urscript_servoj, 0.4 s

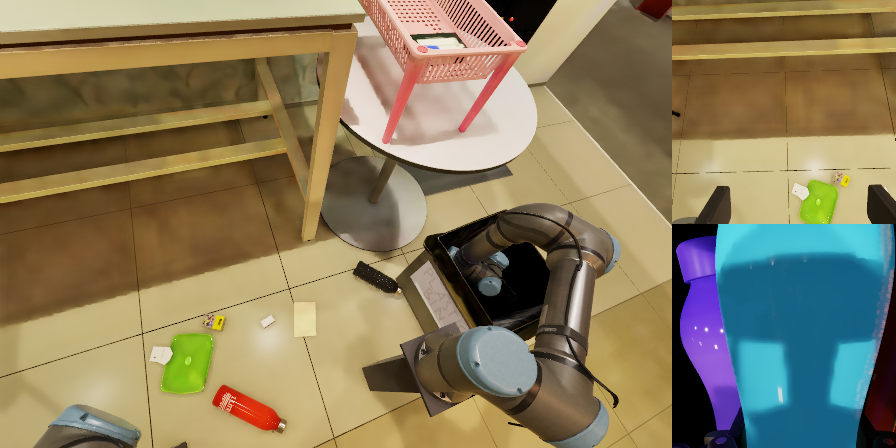R joints -143 -183 -82 -26 96 -54, 183 -807 99, -12 34 -93, -3 -94 -34, 63. L joints -46 -53 -110 -86 72 41, 371 439 1053, 48 0 -88, -2 -100 -1, 88. Camera 86 -14 1394, 40 -29 -87, -34 -93 15
servoj([-2.5002, -3.2013, -1.4391, -0.4623, 1.6671, -0.9441]) # right
rq_move(71) # right
servoj([-0.8057, -0.9308, -1.9142, -1.5041, 1.2581, 0.7190]) # left
rq_move(0) # left

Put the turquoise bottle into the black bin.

servoj([-2.4994, -3.2140, -1.4247, -0.4638, 1.6676, -0.9430]) # right
rq_move(156) # right
